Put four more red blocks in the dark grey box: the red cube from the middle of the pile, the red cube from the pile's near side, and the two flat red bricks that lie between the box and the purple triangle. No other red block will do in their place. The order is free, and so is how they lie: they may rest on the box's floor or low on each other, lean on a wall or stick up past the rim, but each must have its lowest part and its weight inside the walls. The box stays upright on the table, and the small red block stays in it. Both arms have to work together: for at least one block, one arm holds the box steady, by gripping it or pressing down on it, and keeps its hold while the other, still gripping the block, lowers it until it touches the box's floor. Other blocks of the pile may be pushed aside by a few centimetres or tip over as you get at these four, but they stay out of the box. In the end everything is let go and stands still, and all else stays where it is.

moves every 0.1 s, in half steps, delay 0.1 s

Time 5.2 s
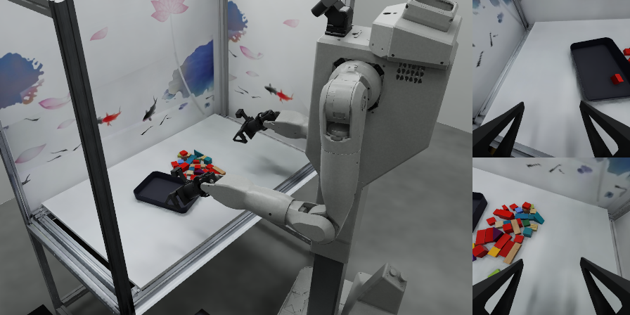C534 R502787719435563543544486589089e632755643 L436787596429563531550514586089e572756529 E500549

B518509497
B518509497
B518509497
B518508497
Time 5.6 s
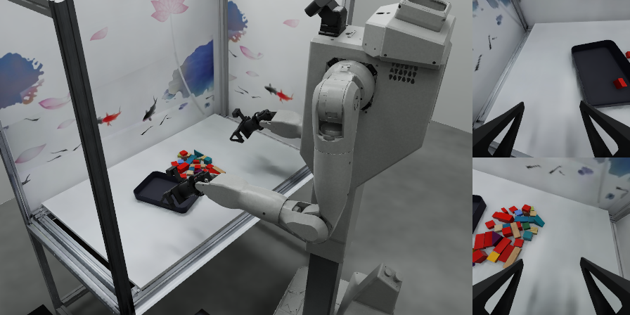C534 R498787720435563543545486588089e628755643 L431787597429563532550514585089e567756530 E500549

B518508497
B518508497
B518508497
B518508497
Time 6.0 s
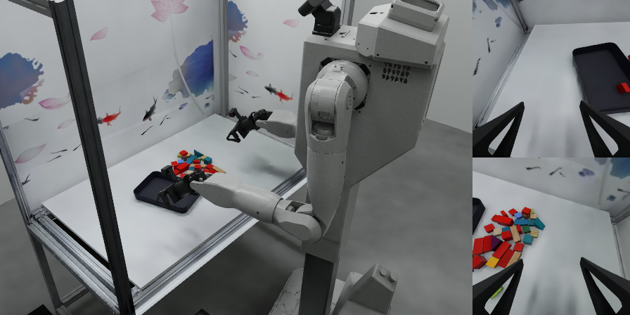C534 R494787721435563543545486588089e624755643 L427787598429563532551514585089e562756530 E500549

B519508496
B519509496
B519509497
B518509497
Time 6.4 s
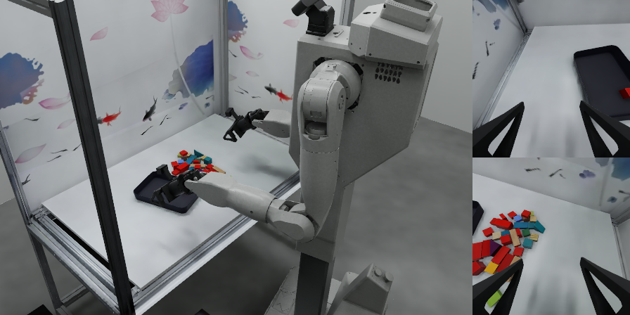C534 R490787722435563544546486588089e619755644 L422787600429563533551514585089e557756531 E500549

B518508497
B518508497
B518508496
B518508497
